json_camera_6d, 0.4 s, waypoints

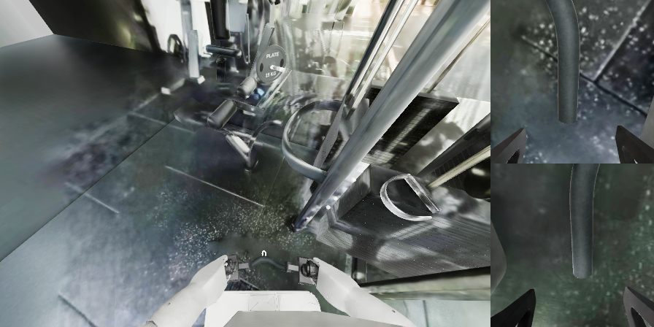R 297 572 889, -2 56 83, 17 -82 55, 71. L -60 565 901, 13 55 83, 11 82 -56, 72. Base. Camera 1213, -2 -63 -78
{"right": {"position": [0.297, 0.572, 0.889], "rotation": [-0.985, -0.154, 0.077, 0.171, -0.816, 0.552], "gripper": 0.071}, "left": {"position": [-0.060, 0.565, 0.901], "rotation": [0.985, -0.165, -0.046, 0.111, 0.822, -0.559], "gripper": 0.072}, "base": [0.000, 0.000, 0.000]}

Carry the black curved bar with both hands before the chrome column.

{"right": {"position": [0.314, 0.618, 0.977], "rotation": [-0.992, -0.107, 0.069, 0.127, -0.822, 0.555], "gripper": 0.072}, "left": {"position": [-0.076, 0.621, 0.985], "rotation": [0.993, -0.119, -0.025, 0.084, 0.823, -0.562], "gripper": 0.072}, "base": [0.000, 0.000, 0.000]}
